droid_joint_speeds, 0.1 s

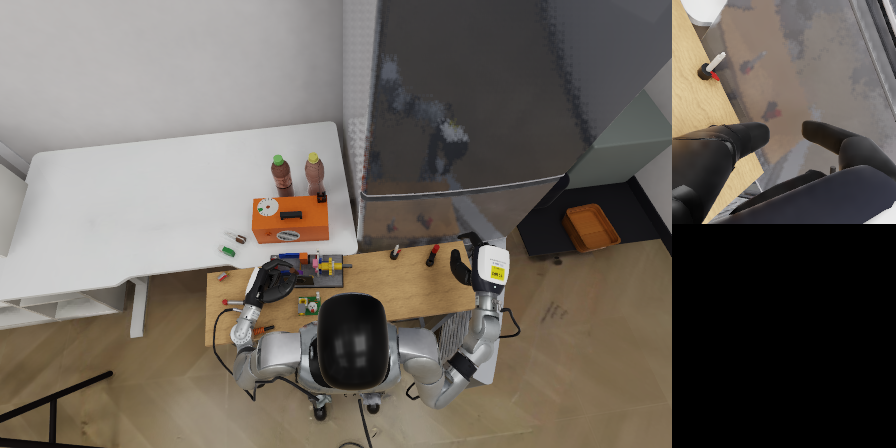R joints 25 -16 -52 -20 -24 -27 21, 283 -313 222, 77 39 -51, 64 -35 69, 29, tips -19 101 187, -19 143 196, -18 101 111, -38 101 107, -57 105 101. L joints 10 28 -15 50 -44 -60 -38, 269 149 103, 30 -92 26, 95 29 -6, 17, tips 10 104 188, 12 137 192, 12 102 112, 31 108 109, 50 113 101. Camera -112 24 1120, 46 -1 -89, -3 -100 -1

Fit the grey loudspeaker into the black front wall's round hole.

[0.00, 0.00, 0.00, 0.00, 0.00, 0.00, 0.00, 0.66, 0.000, 0.000, 0.000, 0.000, 0.000, 0.000, 0.000, 0.000, 0.000, 0.000, 0.000, 0.000, 0.000, 0.000, 0.000, -0.01, 0.02, -0.04, 0.00, 0.05, -0.01, 0.06, 0.53, 0.000, -0.011, 0.004, 0.000, 0.015, 0.005, 0.000, 0.000, 0.000, 0.000, 0.000, 0.000, 0.000, 0.000, 0.000]
